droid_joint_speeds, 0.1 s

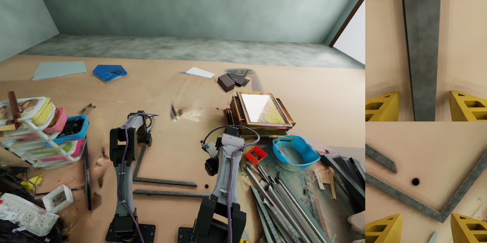R joints -17 77 70 -75 -8 -50, 241 -198 175, 17 9 -98, 55 -84 2, 42. L joints 7 137 112 -65 0 7, 457 203 13, 0 0 -100, -2 -100 0, 41. Camera -101 -66 813, 70 4 -71, 6 -100 1

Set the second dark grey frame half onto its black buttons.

[0.12, 0.09, 0.51, -0.04, 0.22, 1.45, 0.55, -0.01, 0.02, 0.01, 0.03, -0.02, 0.00, 0.55]
